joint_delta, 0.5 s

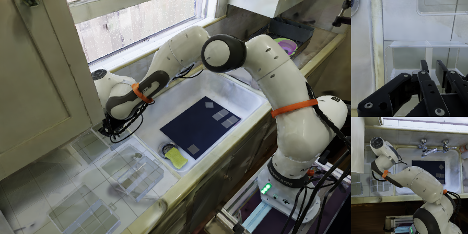R joints 0 57 36 -83 -39 128 42, 629 334 47, -1 1 -100, -8 100 1, 18. Camera -49 565 868, 51 -46 -73, -67 -74 0

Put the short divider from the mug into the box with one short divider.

R497475517514515459488499
